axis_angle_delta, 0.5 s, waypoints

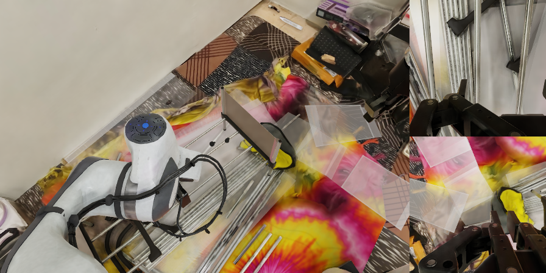R 346 -467 381, -1 -1 -100, 2 100 -1, 16. L 456 7 169, -4 0 -100, 98 21 -4, 88. Camera 242 11 890, 40 -20 -90, -44 -90 0

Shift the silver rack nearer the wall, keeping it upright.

right position: 0.0 0.0 0.0; gripper: 1.6
left position: 0.4 0.0 -1.7; rotation: -0.84 0.49 -0.24 2.2
